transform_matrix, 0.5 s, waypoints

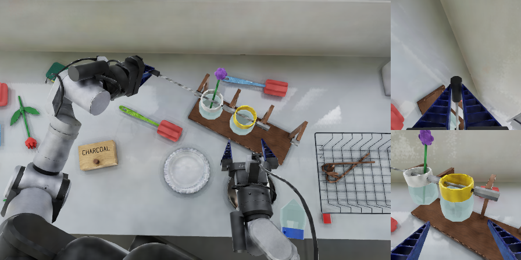R 451 -41 125, 84 47 -27, 49 -87 0, 99. L 517 323 158, 71 -12 -70, 70 -1 71, 18. Camera 196 3 1002, 24 12 -96, 45 -89 0
right matrix: 0.232 0.486 0.842 0.451 0.130 -0.874 0.468 -0.041 0.964 0.001 -0.266 0.125; gripper: 0.099
left matrix: 0.095 0.703 0.705 0.517 0.993 -0.012 -0.121 0.323 -0.076 0.711 -0.699 0.158; gripper: 0.018

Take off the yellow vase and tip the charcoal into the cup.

right matrix: 0.224 0.479 0.849 0.485 0.128 -0.878 0.462 -0.022 0.966 0.005 -0.258 0.117; gripper: 0.100
left matrix: 0.096 0.703 0.705 0.517 0.992 -0.013 -0.123 0.323 -0.078 0.711 -0.699 0.158; gripper: 0.000
